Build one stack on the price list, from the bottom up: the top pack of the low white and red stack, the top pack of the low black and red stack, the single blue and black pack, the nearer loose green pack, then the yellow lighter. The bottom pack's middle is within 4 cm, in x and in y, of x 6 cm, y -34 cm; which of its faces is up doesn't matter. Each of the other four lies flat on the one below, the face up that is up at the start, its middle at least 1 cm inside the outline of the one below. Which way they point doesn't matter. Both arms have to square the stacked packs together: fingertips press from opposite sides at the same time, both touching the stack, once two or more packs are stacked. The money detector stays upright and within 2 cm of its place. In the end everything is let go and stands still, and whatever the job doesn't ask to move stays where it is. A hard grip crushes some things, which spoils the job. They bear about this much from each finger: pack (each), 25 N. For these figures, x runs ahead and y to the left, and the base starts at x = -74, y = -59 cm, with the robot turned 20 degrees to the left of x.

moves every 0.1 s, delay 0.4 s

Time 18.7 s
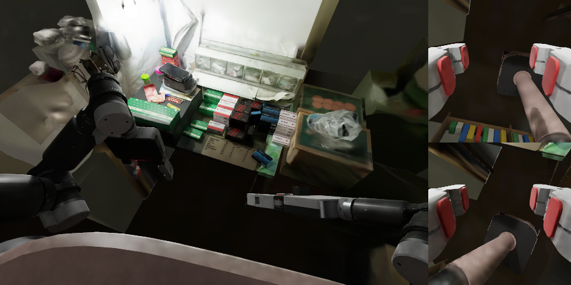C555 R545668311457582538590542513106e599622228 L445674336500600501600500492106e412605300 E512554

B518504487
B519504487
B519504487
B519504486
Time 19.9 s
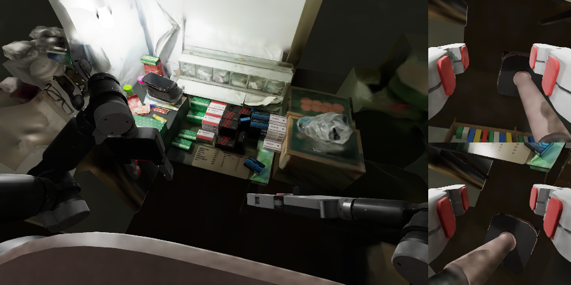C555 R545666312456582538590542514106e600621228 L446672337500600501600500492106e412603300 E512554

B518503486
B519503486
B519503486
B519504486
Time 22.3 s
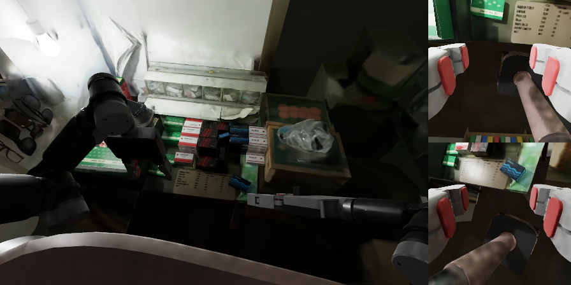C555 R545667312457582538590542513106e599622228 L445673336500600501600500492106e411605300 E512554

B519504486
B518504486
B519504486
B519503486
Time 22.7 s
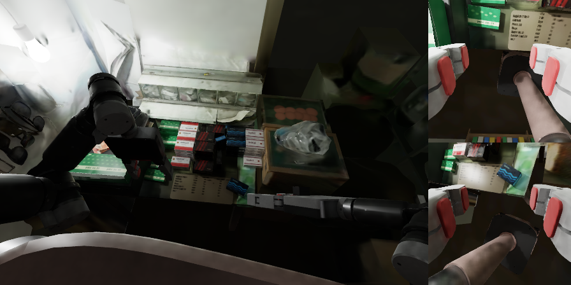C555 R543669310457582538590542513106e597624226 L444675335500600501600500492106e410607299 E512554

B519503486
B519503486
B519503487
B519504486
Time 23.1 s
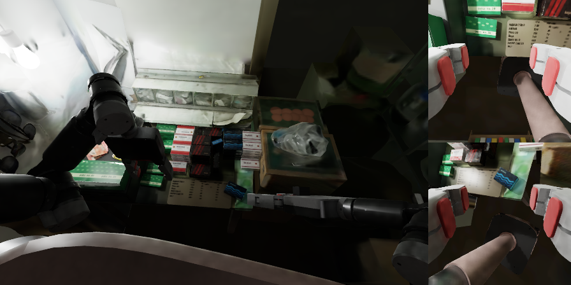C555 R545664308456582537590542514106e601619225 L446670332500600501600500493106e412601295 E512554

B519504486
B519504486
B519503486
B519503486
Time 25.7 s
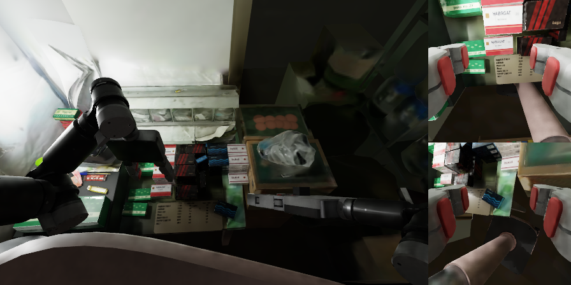C556 R545668307456582538590542514106e599623223 L445679331500600501600500495106e409607293 E512554

L498519498
L500509500
L499502500
hold
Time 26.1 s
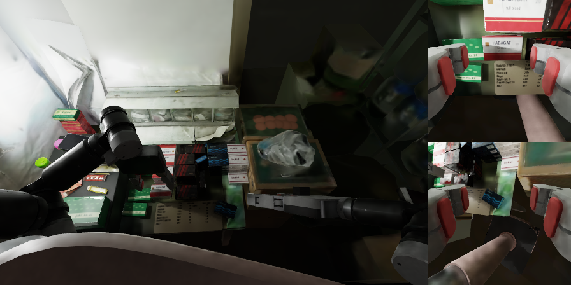C556 R544668307456582538590542514106e599623223 L442697330501600501600499501106e404613286 E512554

hold
hold
L502505500
L504511500
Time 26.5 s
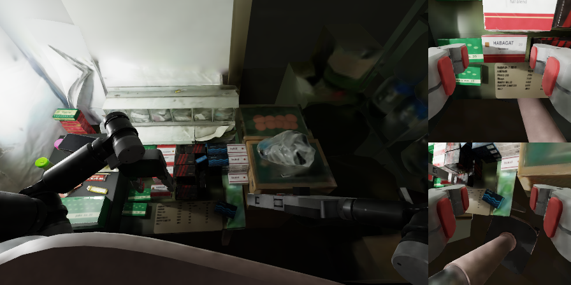C556 R544668307456582538590542514106e599623223 L442701330501600501600499501106e404614285 E512554

L503515500
L501518499
L499516499
L499513499
L500506500500499501468
L500501500500499501468
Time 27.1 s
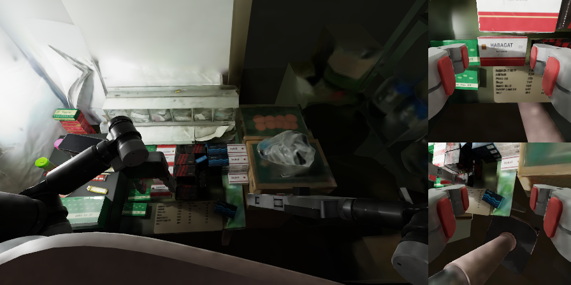C556 R544668307456582538590542514106e599623223 L443706330501600501600499501106e404614284 E512554

hold
L500499500500500500505
hold
L500500500500500500506
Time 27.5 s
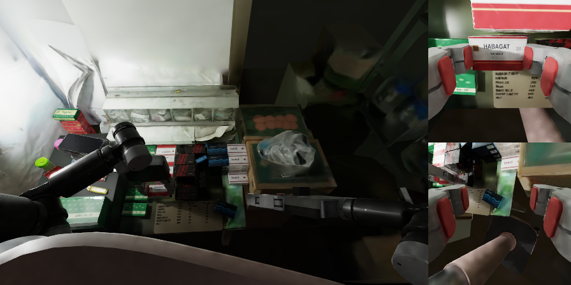C556 R544668307456582538590542514106e599623223 L443711330500600501600500501075e404615284 E512554

hold
hold
hold
hold
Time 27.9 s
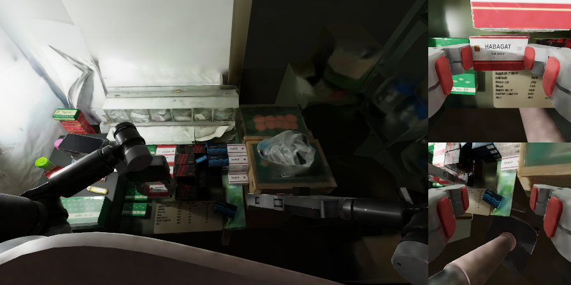C556 R544668307456582538590542514106e599623223 L443711330500600501600500501076e404615284 E512554

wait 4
L500494499
L500490498
L500483497
L500477495
L501482496
L501488498
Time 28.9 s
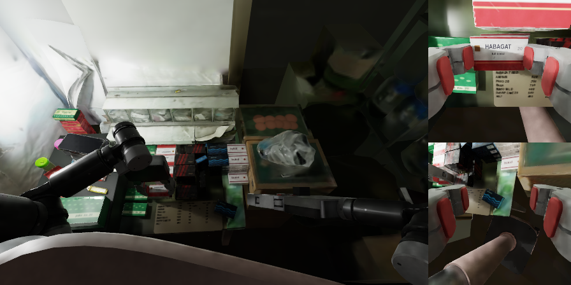C556 R544668307456582538590542514106e599623223 L443709330500600501600500501076e404615284 E512554

L501494499
hold
hold
hold
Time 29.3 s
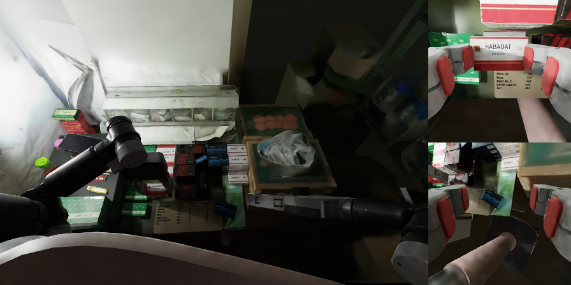C556 R544668307456582538590542514106e599623223 L443702328500600501600500501076e404615284 E512554

L505500496
L510500491
L523501479
L534502469
L539505464
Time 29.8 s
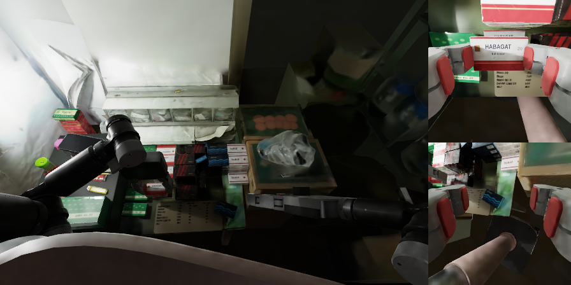C556 R544668307456582538590542514106e599623223 L443701328500600501600500501076e405615283 E512554

L539507464
L531512471
L522515478500500499500
L511514488
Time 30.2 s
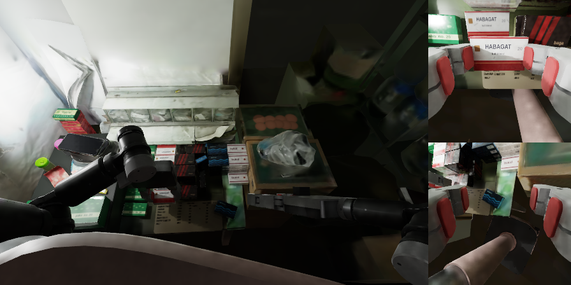C556 R544668307456582538590542514106e599623223 L454702318500600501600500502076e411617279 E512554

L504513495e508502489
L501507499e508501492
L500502498
hold
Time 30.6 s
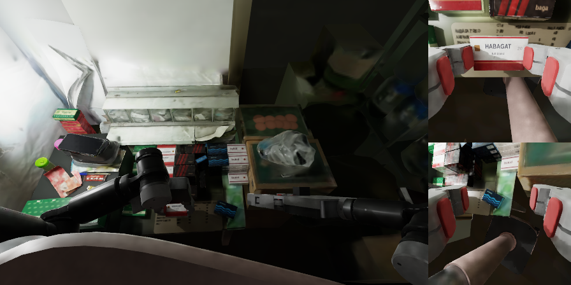C556 R544668307456582538590542514106e599623223 L465707308501600501600499502076e417619273 E512554

hold
L500504499
L501509499
L500511499
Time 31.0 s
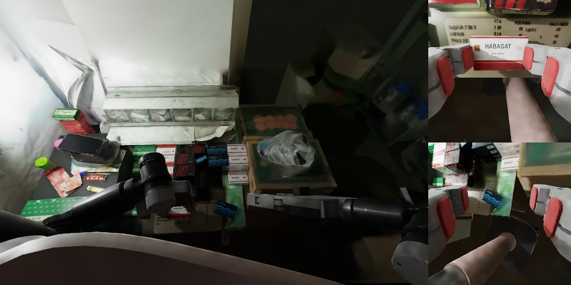C556 R544668307456582538590542514106e599623223 L466710307501600501600499502076e419620270 E512554

L500512499
L500510499e505500494
L499507500e506500494
L500503499499499500534
L500500500500499500534
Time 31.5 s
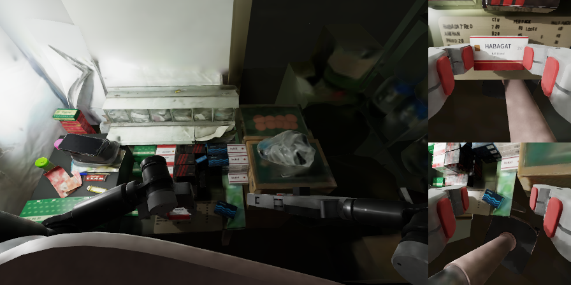C556 R544668307456582538590542514106e599623223 L467713307501600501600499502075e418620270 E512554

L500500500500500500512
hold
hold
hold
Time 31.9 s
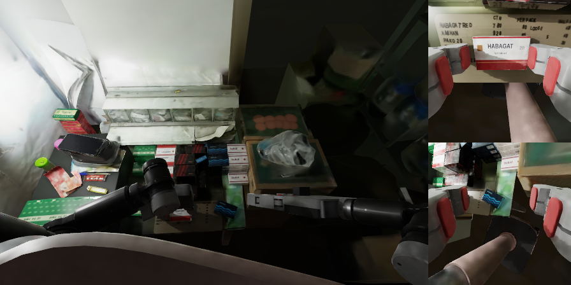C556 R544668307456582538590542514106e599623223 L466716307500600501600500502100e419620268 E512554

hold
hold
L500492501
L500485501
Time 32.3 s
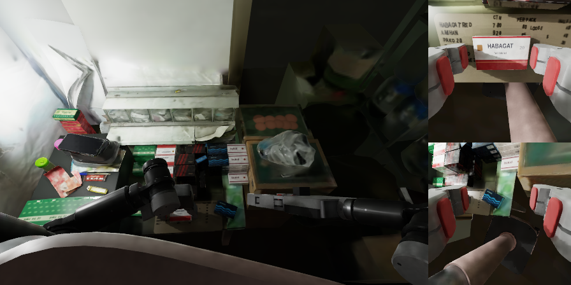C556 R544668307456582538590542514106e599623223 L466716306500600501600500502106e419620268 E512554

L504472507
L506460513
L512459524501502500500
L515464531501503500500
L513474529
L510484524500502500500
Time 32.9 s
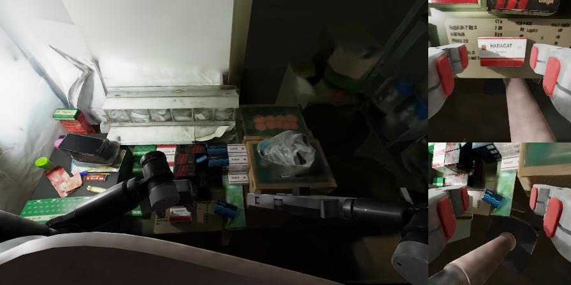C556 R544668307456582538590542514106e599623223 L466708308500600500600500502106e422619271 E512554

L506501514e499490517
L504513508e493496510
L499516503
L499513501
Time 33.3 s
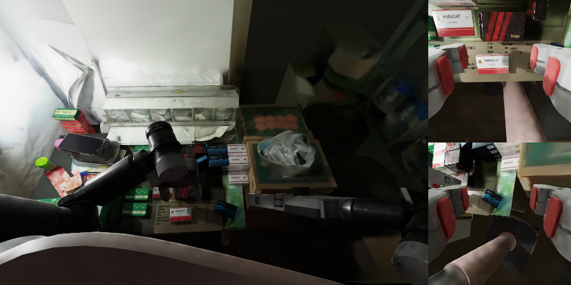C556 R545668307456582538590542514106e599623223 L471695319500600501600500499106e428612280 E512554

L500507500
hold
hold
hold
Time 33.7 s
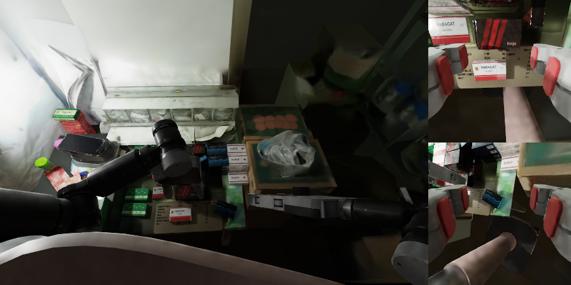C556 R545668307456582538590542514106e599623223 L473699322500600501600500498106e428610284 E512554

hold
L499504505
L498508510
L498513508
L499518504
L498518501
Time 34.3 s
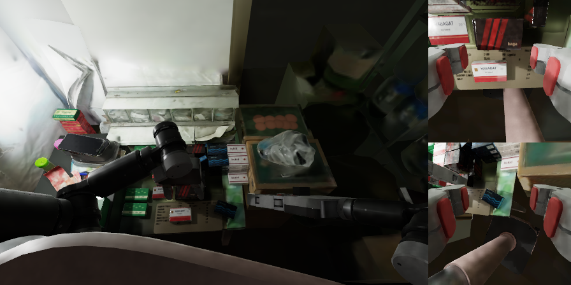C556 R545668307456582538590542514106e599623223 L473701322500600501600500498106e427610284 E512554

L499515500
L499507500500500500469
L499501500500500500469e495499503
Le496499504
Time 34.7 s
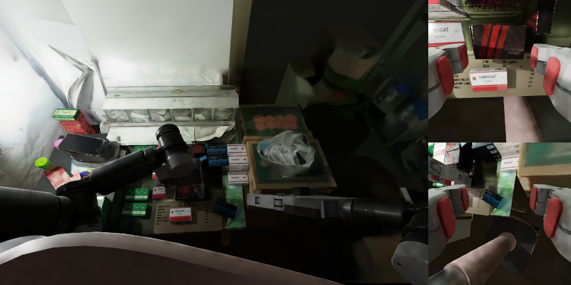C556 R545668307456582538590542514106e599623223 L473707325500600501600500498106e427610285 E512554

hold
hold
L500500500500500500505
hold
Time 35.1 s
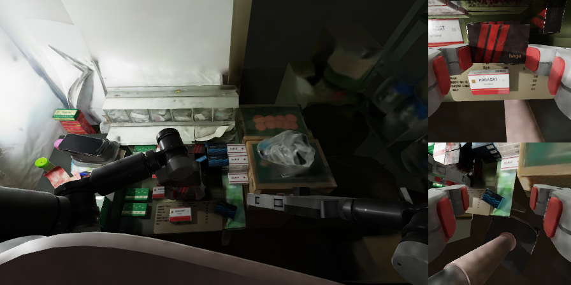C556 R545668307456582538590542514106e599623223 L472710325500600500600500498074e426610286 E512554

hold
hold
hold
hold
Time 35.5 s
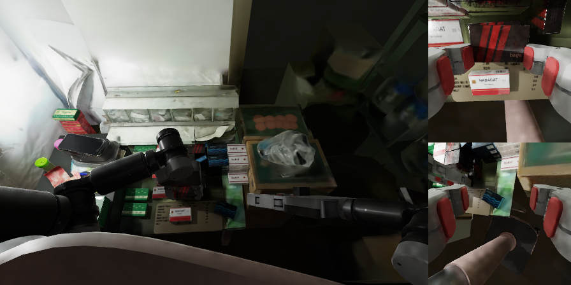C556 R545668307456582538590542514106e599623223 L472710325500600501600500498076e426610286 E512554

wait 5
L500494499
L500490498
L501483497
L500477496
L501482496
L501489497
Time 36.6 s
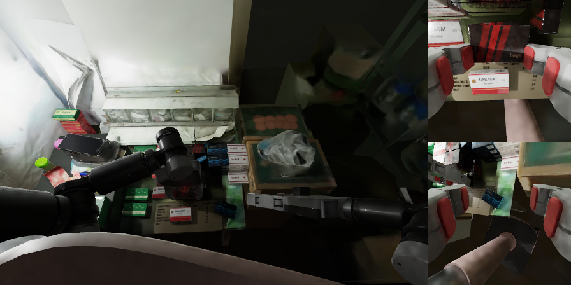C556 R545668307456582538590542514106e599623223 L472709325500600501600500498075e426610286 E512554

L500494499
L501498500
hold
hold
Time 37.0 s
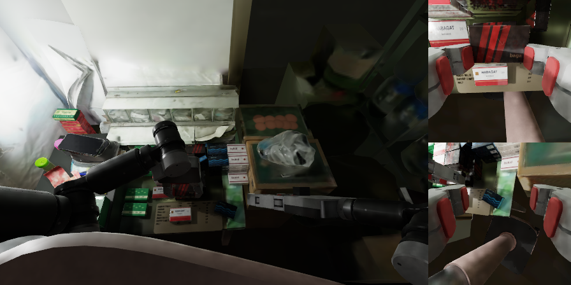C556 R545668307456582538590542514106e599623223 L472701324500600501600500498075e426610286 E512554

hold
hold
L498497493
L496495485
